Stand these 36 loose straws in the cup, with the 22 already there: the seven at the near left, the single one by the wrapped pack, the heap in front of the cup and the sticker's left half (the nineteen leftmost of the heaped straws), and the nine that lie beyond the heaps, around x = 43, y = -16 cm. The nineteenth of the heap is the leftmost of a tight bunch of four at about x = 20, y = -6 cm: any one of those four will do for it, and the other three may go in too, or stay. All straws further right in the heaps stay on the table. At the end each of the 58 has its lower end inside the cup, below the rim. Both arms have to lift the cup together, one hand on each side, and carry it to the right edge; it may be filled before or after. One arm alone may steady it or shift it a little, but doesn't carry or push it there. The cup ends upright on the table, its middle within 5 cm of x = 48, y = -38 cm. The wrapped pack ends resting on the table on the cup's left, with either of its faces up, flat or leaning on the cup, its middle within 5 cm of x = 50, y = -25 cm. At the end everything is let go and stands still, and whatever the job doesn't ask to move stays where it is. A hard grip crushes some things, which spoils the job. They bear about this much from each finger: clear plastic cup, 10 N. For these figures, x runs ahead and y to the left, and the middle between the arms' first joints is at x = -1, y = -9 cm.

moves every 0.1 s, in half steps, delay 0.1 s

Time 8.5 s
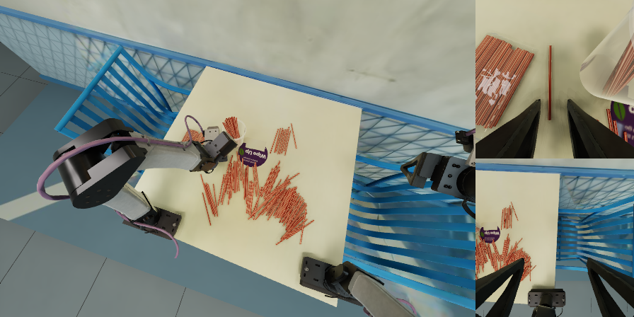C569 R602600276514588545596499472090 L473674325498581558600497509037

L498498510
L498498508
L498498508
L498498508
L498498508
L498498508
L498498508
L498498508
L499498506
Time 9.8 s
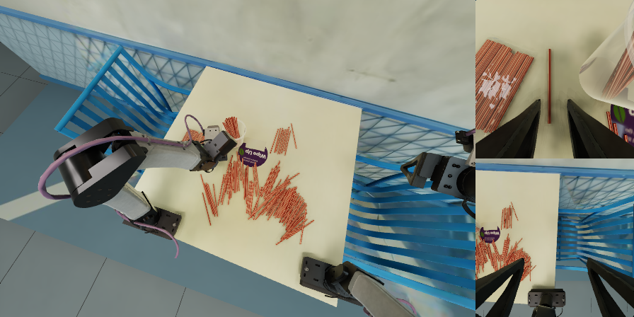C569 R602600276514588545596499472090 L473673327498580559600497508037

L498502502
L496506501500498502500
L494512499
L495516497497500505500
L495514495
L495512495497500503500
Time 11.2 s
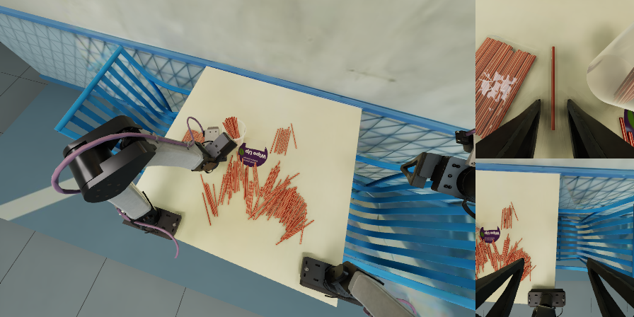C569 R602600276514588545596499472090 L471676327494580560600501509037

L501502496
L501502496
L501502496
L498516491496502501500
L495530487493502503500
L495530487493502503495
L495530487491502502495
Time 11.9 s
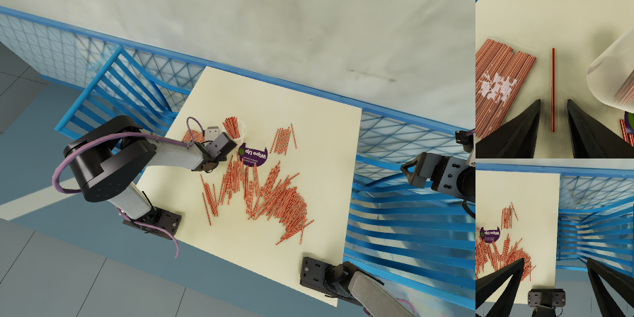C569 R602600276514588545596499472090 L471676328494579561600501509035

L494528482489502502494
L495528478487502503494
L493528478487502503494
L495528476487502503494
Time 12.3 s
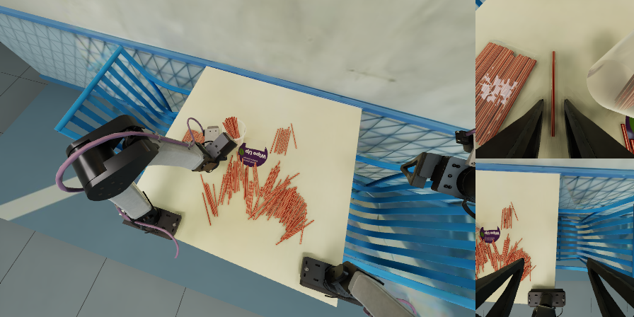C569 R602600276514588545596499472090 L471676329493578563600501509027

L495530476485502501494
L495528476485504501494
L495528476485504501494
L495528476485504503494
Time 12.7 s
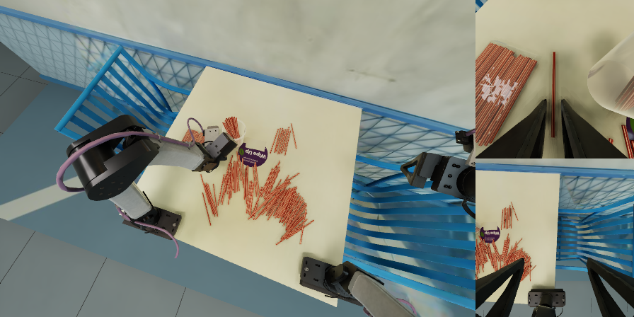C569 R602600276514588545596499472090 L471676329493577563600501510019

L495528476485502503494
L495528476485502501494
L497528477485504501495
L497528475485504501495
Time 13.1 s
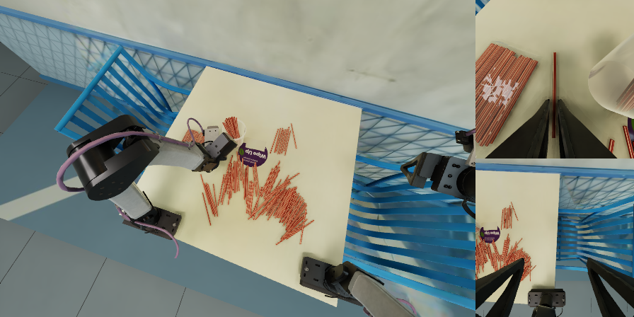C569 R602600276514588545596499472090 L470676329492577563599502510009

L497528475485504501495
L497528475485504501495
L499528475484504500500
L499528475484504500500
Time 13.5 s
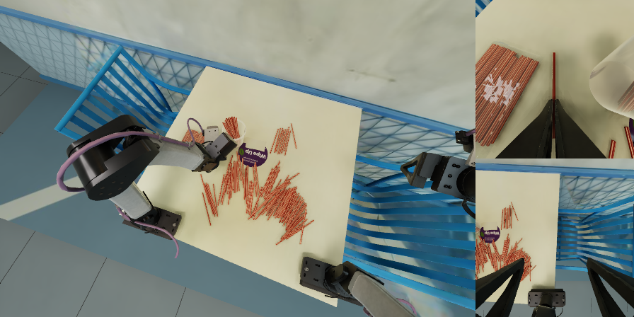C569 R602600276514588545596499472090 L470676329492577563599502510003

L499528475484504500500
L502510480486504499507
L505494485490504498500
L507462487490506498500
L507432487490508498500
L511400496489522504500
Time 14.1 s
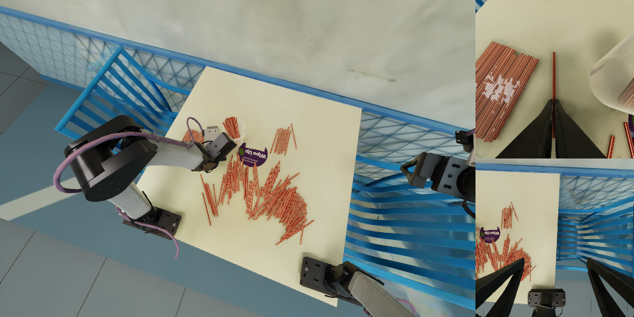C569 R602600276514588545596499472090 L470675327492579560600503509003

L514376511492532508500
L513372517493542515500
L508380512491548521500
L503406505489554524500
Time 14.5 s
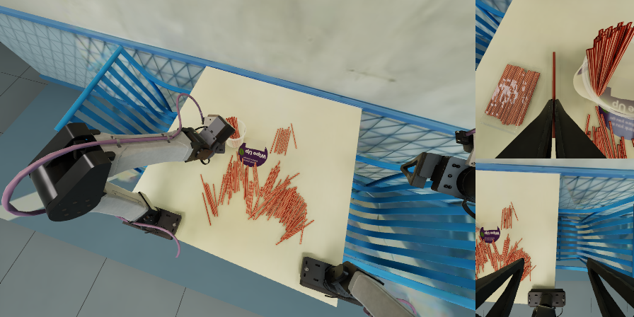C569 R602600276514588545596499472090 L472656330499582558599507492003

L504422501489556524500
L504436501489556522500
L507440504489556520500
L511440506492556517500
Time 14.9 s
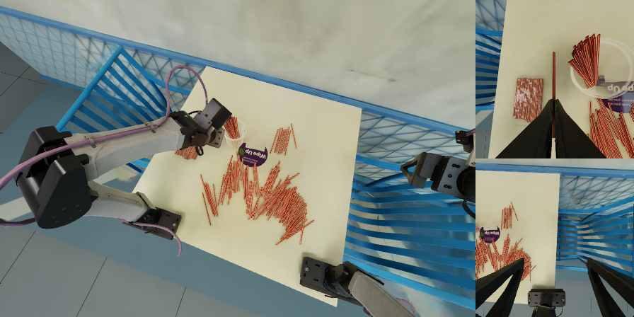C569 R602600276514588545596499472090 L472650331501586551594516470003

L512442509495556515500
L514446509495556515500
L514450509495556515500
L514454511494556517500
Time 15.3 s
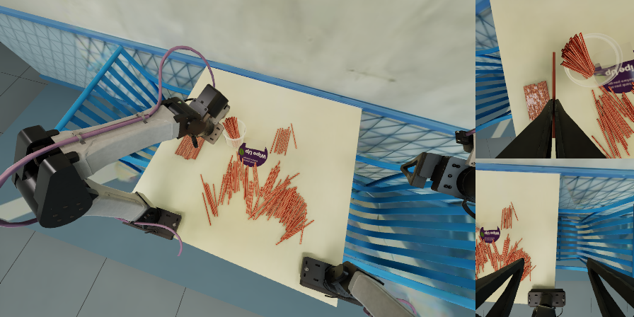C569 R602600276514588545596499472090 L473643332506589545579523443003

L514462509492556517500
L512468509492556519500
L512466509492556517500
L512466509492556517500
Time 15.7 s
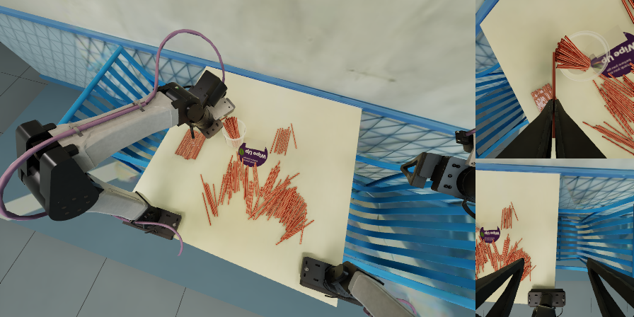C569 R602600276514588545596499472090 L473640334507592538560526424003

L510466508492554517500
L511468506492554517500
L509470506490554516500
L509470506490556516500
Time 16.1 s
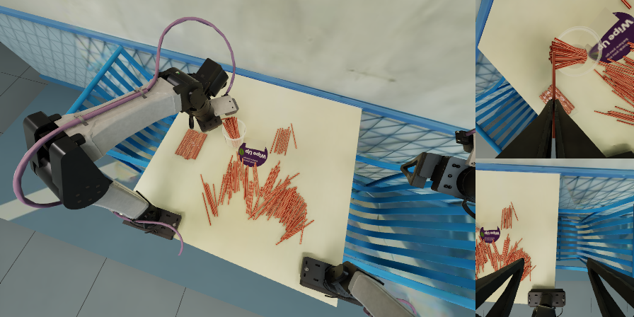C569 R602600276514588545596499472090 L475637336507595531536526410003

L509470506490556516500
L507472504490556516500
L508474502490554516500
L506474501490554516500
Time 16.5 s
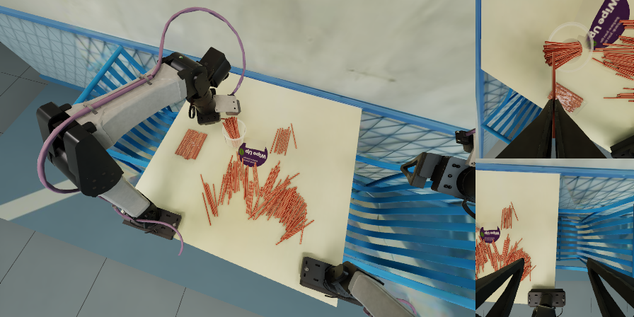C569 R602600276514588545596499472090 L475635338505597524509523403003

L506474501490554516500
L504478499492540510500
L503482497495524505500
L502486492496512499500
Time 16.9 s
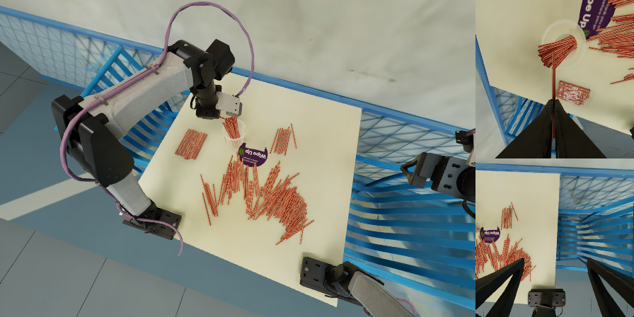C569 R602600276514588545596499472090 L476633339502598519489520403003

L503486497499506496500
L506484499501504494500
L506484499
L508484500
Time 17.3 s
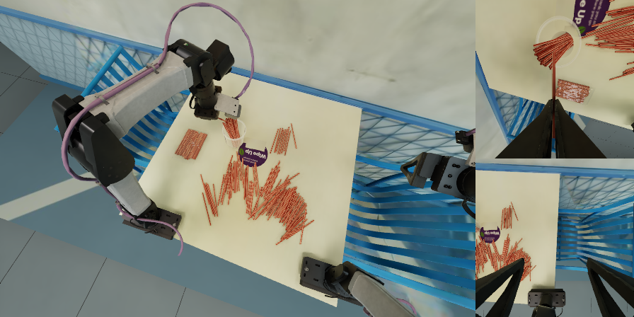C569 R602600276514588545596499472090 L476633338501598518485518403003

L508484500
L508484500
L508484500
L508484500
L506484499
L506486501
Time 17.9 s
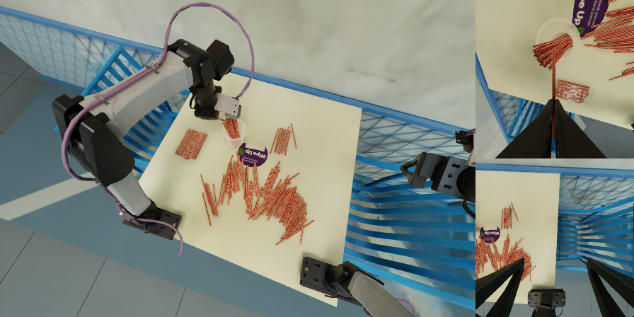C569 R602600276514588545596499472090 L476633338502598517484517403003

L504486501
L503486503
L503486503
L502486502
L502488502
L502488500
L502488502
L502488500
L502488500
L502488502
L502488502
L502488500
L512500503504510509500
L524512503506520520500
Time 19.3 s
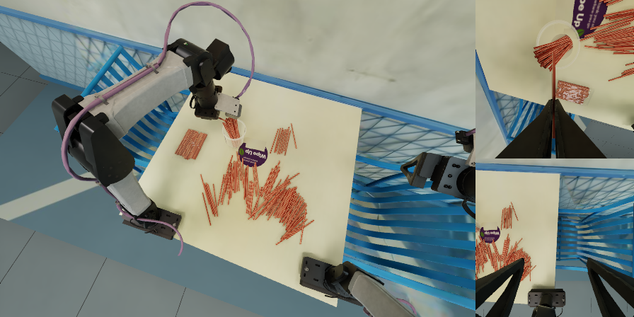C569 R602600276514588545596499472090 L476633338503598517484518403003

L529524506508528530500
L534540505506534538500
L528544504507534542500
L523542509509534543500
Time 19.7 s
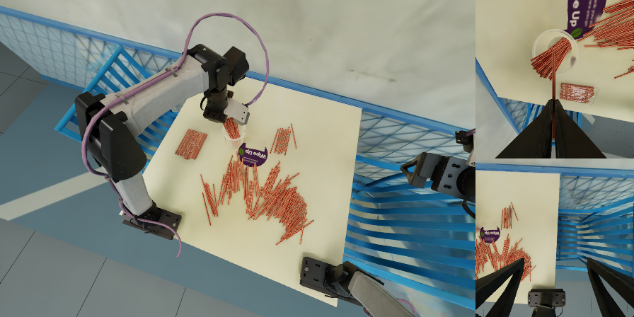C569 R602600276514588545596499472090 L483637338494598519469516406003

L517540508510530537500
L513538507510524531500
L509534506510518527500
L507532508509514523500
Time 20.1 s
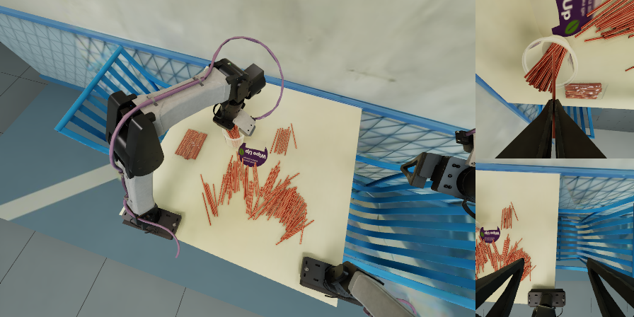C569 R602600276514588545596499472090 L487644338482596523453512413003

L503526507509510516500
L499524504507508514500
L498524502505506513500
L500526500503506513500
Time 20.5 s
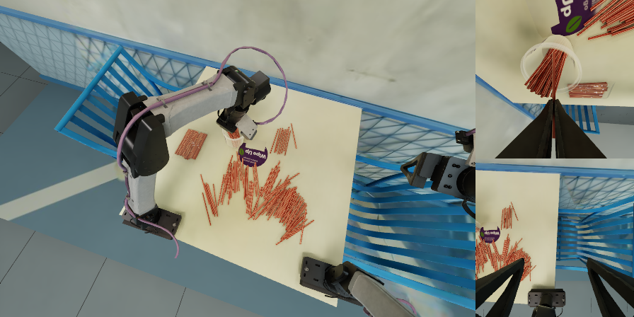C569 R602600276514588545596499472090 L488646338479594527448512416003

L500530498503506513500
L500532498503506513500
L498530498503504513500
L497524497504504511514
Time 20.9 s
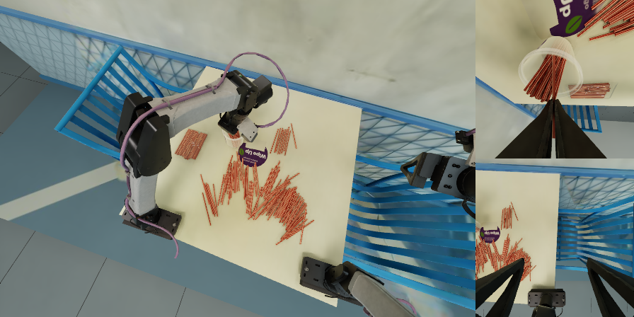C569 R602600276514588545596499472090 L489649338477593528445512417003

L494520499502502509514
L492516498502502509508
L494512501502502509500
L494512499502502509500
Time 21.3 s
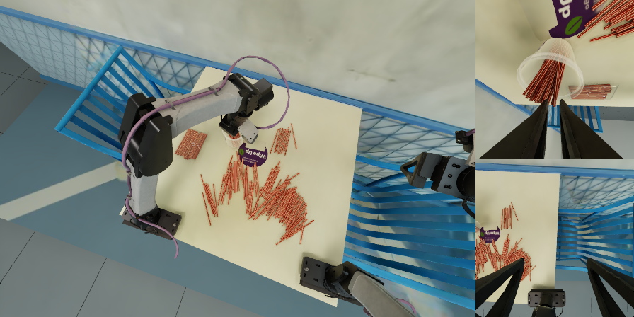C569 R602600276514588545596499472090 L489650338477593529445512418016

L494512499502502509500
L494512499502502509500
L494512499502502509500
L494512499502502509500
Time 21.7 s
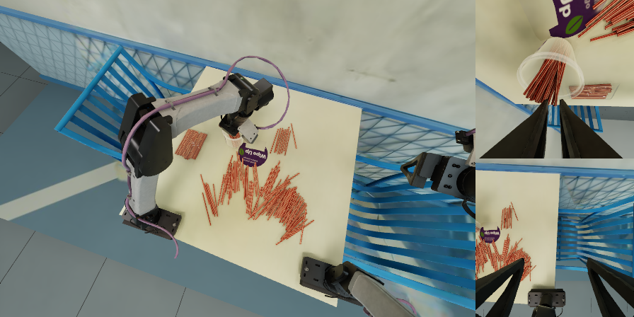C569 R602600276514588545596499472090 L489650338476593529444512418016

L495512497501500506500
L494510499
L496504499
hold
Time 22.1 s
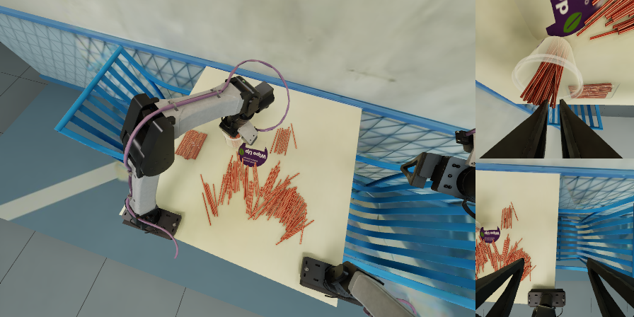C569 R602600276514588545596499472090 L489651338474592530443510418016

hold
L493476486
L490450471500496500500
L489444455501482494500
L490438444503466484500
L494446445507454477500
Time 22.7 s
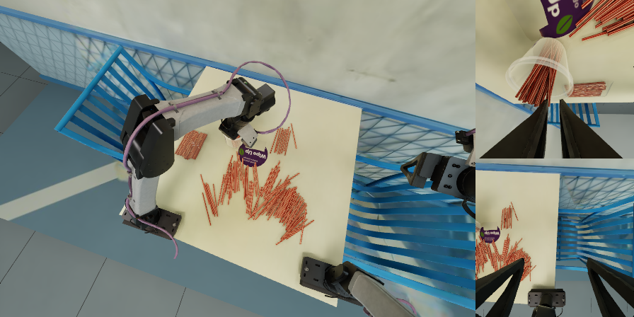C569 R602600276514588545596499472090 L488650334472592528445509417016

L493462447506448473500
L495484448504444474500
L499496451502442474500
L502496453504442472540
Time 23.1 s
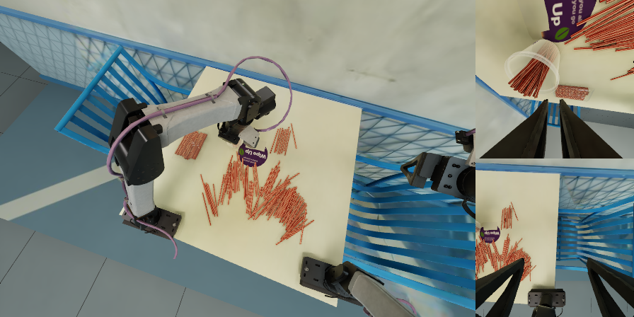C569 R602600276514588545596499472090 L488647328474593526465516408016

L506494454505442468540
L509490457507442467540
L515490460510442465525
L516492463510440465515
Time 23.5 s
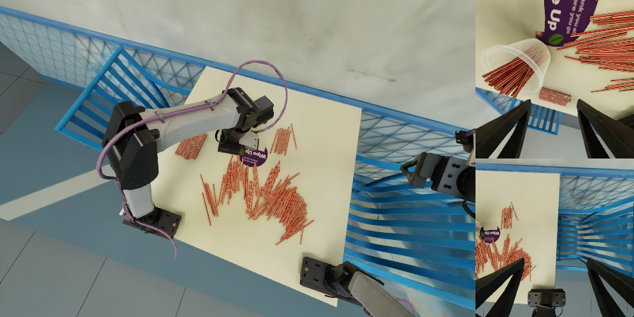C569 R602600276514588545596499472090 L487650320476595520494520402076

L516494463508440465500
L516494465508440465500
L518494465508442465500
L518494465508442465500
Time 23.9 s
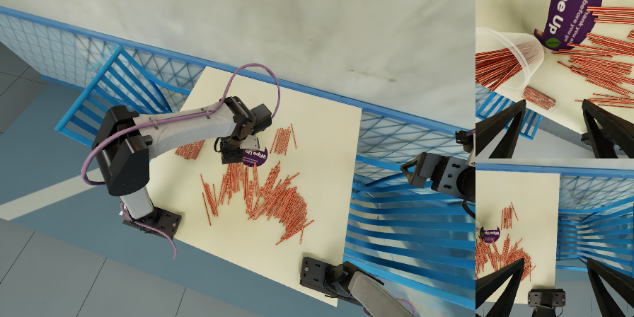C569 R602600276514588545596499472090 L487652315480596518518522404079

L520494465508442465500
L520494465508440465500
L521494468508440465500
L521494468508440465500
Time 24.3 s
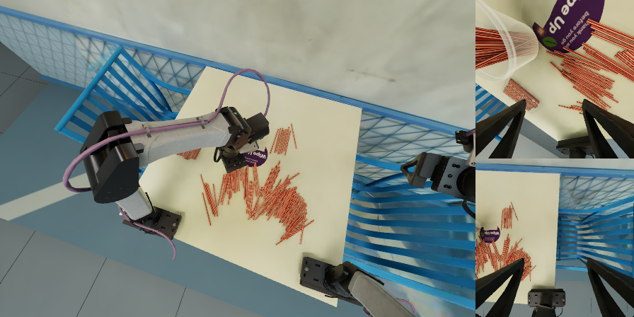C569 R602600276514588545596499472090 L487655309486598517544522413079

L521494468508440465500
L519496467508440465500
L521496468508442465500
L521496470507442467500
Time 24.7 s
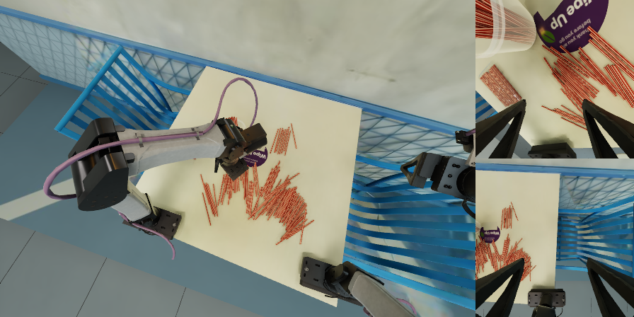C569 R602600276514588545596499472090 L488657303492598518566519427079

L523496470508440465500
L523498470508440465500
L521500470508440465500
L521504472508440465500
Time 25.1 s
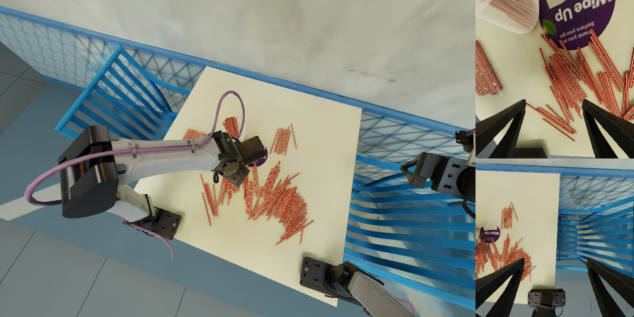C569 R602600276514588545596499472090 L488661296498598520585512450079

L520510474508440465500
L521520480507446469500
L521522488506454473500
L521520496508462475500
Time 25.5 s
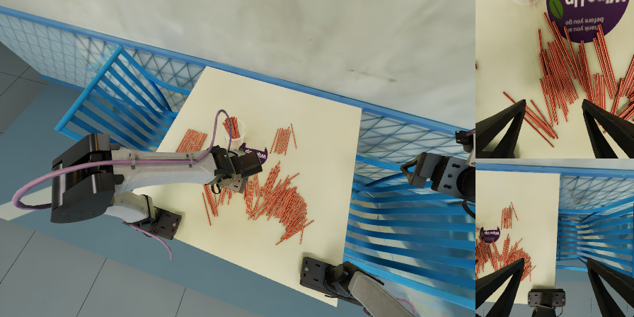C569 R602600276514588545596499472090 L488665291502598521595505468079

L518518500507468479500
L516508503508478483500
L515508507506484489500
L510508508506490491500
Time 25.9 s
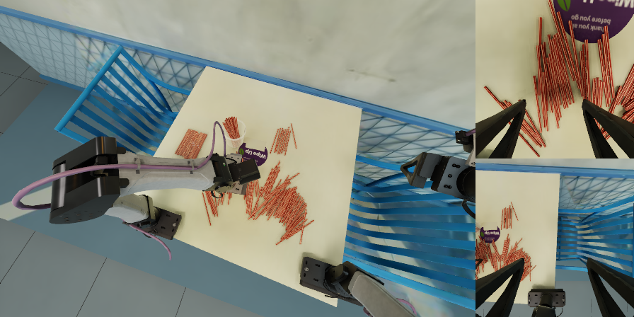C569 R602600276514588545596499472090 L490669289507597524598498481079

L507514508503492495500
L503516507503494497500
L505514505503494497500
L505514505503494497500
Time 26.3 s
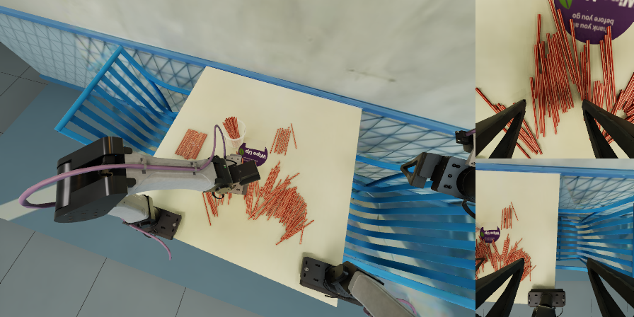C569 R602600276514588545596499472090 L490672290507597524598497483079

L505508505503494497500
L505502505503496497500
L503498505503496497500
L503498505
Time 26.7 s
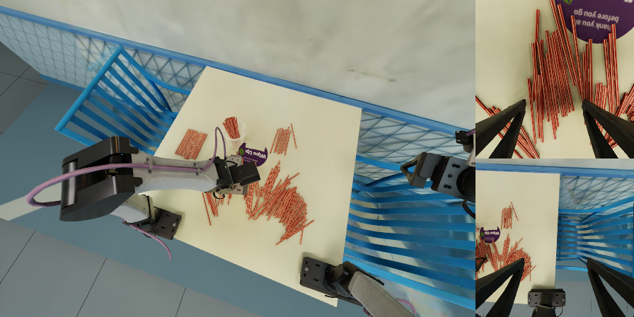C569 R602600276514588545596499472090 L491674290507597524599497483079

L501498504
L501496504
L501496504
L499496504
L499496504
L499496504
L501496504
L501496504
L501496504
